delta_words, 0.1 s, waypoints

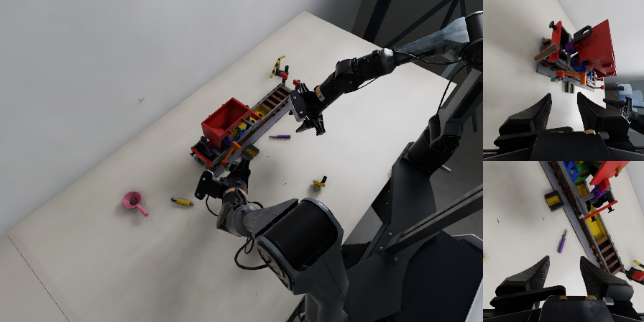R 169 706 575, -40 91 10, -30 -23 93, 56. L -18 716 399, -2 56 83, 36 -77 53, 46. Camera 797, 0 85 52, 100 0 0

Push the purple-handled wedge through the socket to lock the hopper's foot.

R right 8 down 13 away 4 tipnear 8 cw 9 tipleft 5 open 1 L right 0 tipaway 0 open 1
